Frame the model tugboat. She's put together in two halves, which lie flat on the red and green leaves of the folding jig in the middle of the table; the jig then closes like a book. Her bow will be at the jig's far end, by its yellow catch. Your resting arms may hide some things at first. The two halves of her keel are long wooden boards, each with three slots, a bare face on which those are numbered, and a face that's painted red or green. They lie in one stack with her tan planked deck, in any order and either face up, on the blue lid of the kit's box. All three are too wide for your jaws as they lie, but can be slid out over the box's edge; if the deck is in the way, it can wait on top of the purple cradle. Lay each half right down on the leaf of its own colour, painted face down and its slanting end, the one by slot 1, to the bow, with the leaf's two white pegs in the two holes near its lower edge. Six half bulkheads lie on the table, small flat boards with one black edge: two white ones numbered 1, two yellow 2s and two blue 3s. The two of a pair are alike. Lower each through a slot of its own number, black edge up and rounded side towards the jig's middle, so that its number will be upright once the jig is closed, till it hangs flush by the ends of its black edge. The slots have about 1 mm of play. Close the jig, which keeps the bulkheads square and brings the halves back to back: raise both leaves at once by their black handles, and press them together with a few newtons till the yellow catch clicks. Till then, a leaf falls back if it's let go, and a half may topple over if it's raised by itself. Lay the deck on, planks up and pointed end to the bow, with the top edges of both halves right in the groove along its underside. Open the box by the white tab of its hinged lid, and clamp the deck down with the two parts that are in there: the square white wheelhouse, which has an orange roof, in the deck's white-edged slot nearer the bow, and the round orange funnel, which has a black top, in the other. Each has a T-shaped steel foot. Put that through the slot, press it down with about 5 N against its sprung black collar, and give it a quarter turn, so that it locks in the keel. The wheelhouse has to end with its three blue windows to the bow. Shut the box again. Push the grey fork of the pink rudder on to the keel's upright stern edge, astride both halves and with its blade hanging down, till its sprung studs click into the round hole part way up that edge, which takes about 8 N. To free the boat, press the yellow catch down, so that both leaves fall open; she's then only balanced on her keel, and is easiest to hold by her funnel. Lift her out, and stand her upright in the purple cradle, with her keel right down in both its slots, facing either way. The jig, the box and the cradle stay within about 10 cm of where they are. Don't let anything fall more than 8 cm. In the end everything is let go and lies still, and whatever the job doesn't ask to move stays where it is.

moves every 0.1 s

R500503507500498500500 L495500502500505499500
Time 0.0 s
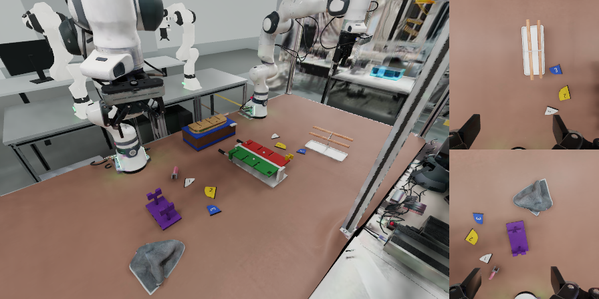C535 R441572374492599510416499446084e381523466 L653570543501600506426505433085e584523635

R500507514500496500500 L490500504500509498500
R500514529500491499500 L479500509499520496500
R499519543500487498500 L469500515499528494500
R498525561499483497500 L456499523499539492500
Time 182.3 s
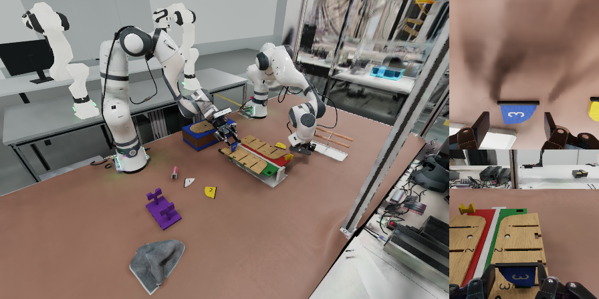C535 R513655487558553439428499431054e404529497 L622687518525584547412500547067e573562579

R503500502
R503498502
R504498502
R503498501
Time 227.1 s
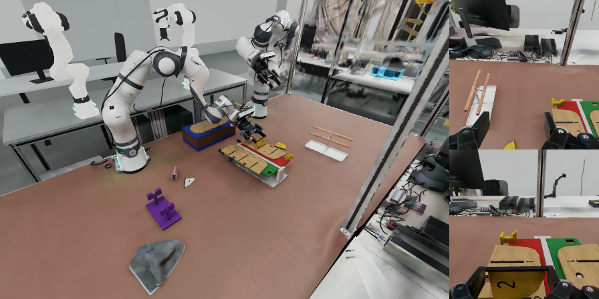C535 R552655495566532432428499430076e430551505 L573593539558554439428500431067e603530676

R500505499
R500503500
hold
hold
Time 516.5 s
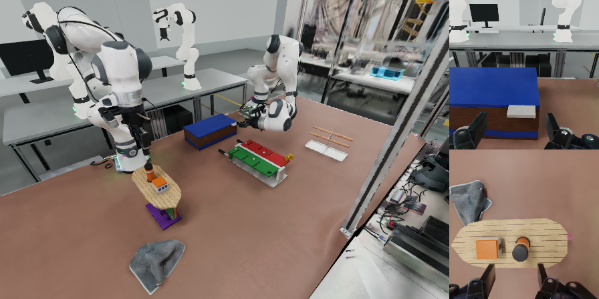C535 R424611408503600495434505575054e343526500 L526656557436532569574501568072e589550590

L501495503
L502497502
L502498503
L501498503
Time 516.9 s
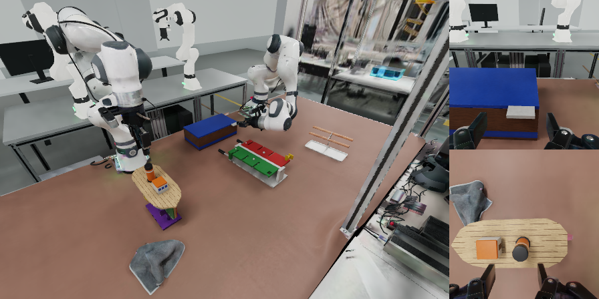C535 R424611408503600495434505575054e343526500 L526656557436532570574501568072e589550591

L500498503
L500498503
L500499503
L500500503
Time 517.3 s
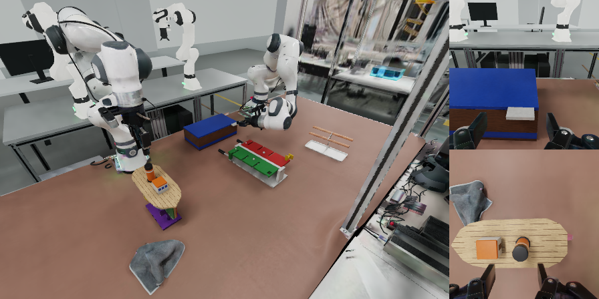C535 R424611408503600495434505575054e343526500 L526655557436533570574500567072e589549591

L500501502
hold
L500502499
L500502498
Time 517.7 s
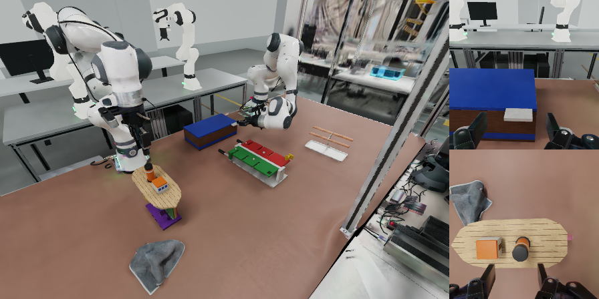C535 R424611408503600495434505575054e343526500 L526655558437533570574500567072e589548592

L499502498
L499501498
hold
hold
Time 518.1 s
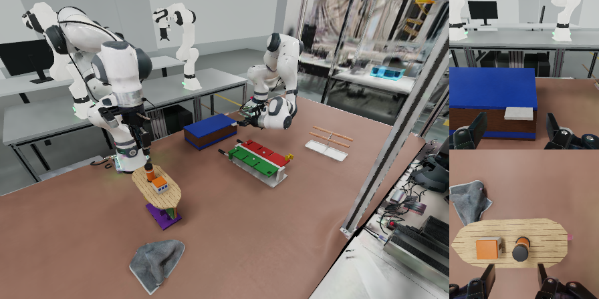C535 R424611408503600495434505575054e343526500 L526655557436534569574500568072e589548592

hold
hold
hold
hold
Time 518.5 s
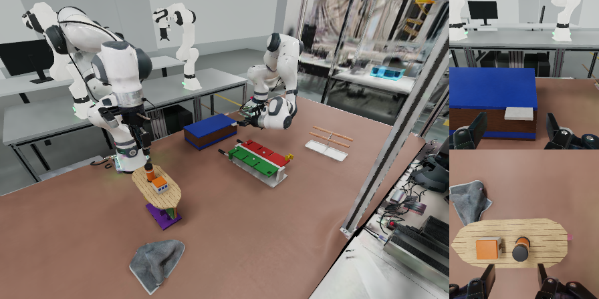C535 R424611408503600495434505575054e343526500 L526655557436534569574500568072e589548592

hold
hold
hold
hold
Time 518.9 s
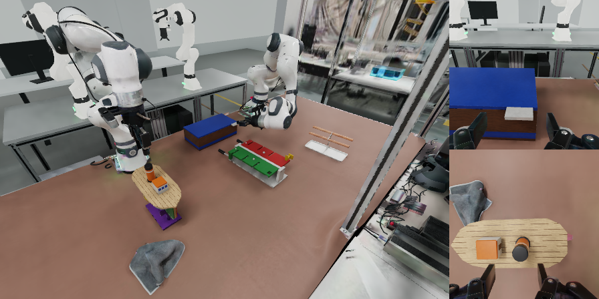C535 R424611408503600495434505575054e343526500 L526655557436534569574500567072e589548592

hold
hold
hold
hold
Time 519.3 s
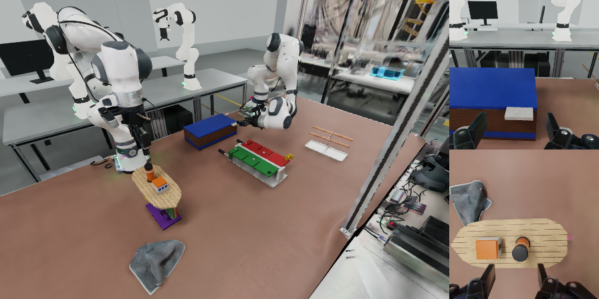C535 R424611408503600495434505575054e343526500 L526655557436534569574500567072e589548592

done
